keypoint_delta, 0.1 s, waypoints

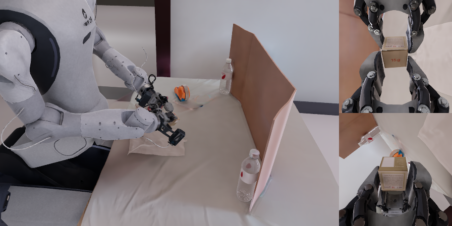R 14 678 905, 53 48 69, -61 79 -8, 45. L -7 664 935, 64 41 -65, -60 79 -9, 40. Camera 827, 0 57 82, 100 0 0

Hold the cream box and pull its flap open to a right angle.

R500500500496504500502496500 L489498509501499501496507499
